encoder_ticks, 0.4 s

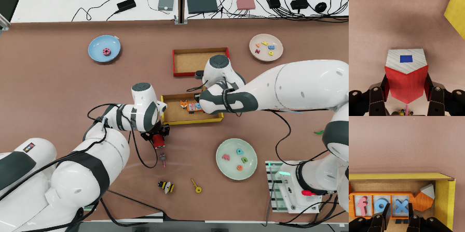R joints 69 24 -22 -126 17 148 32, 371 -125 45, 0 0 -100, 4 -100 0, 32. L joints 56 -38 -115 -137 -70 118 -21, 173 126 36, -36 -9 -93, 24 -97 0, 52. Camera -12 26 938, 33 2 -94, -1 -100 -2
2835,2326,1803,610,2245,3727,2410,32,2687,1616,744,487,1253,3390,1805,52

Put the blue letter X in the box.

2881,2212,1765,604,2148,3626,2490,33,2687,1616,744,487,1253,3390,1805,12
